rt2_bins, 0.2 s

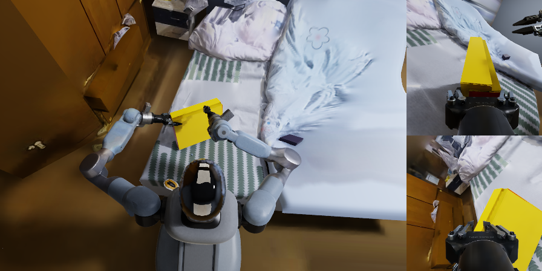R 598 7 371, 79 28 -54, -28 -62 -73, 24. L 590 171 228, 27 -84 -48, -82 -45 34, 69. Camera -142 2 1398, 48 1 -88, 6 -100 2

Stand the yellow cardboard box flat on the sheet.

0 124 105 134 127 126 136 187 136 128 130 133 118 113 185
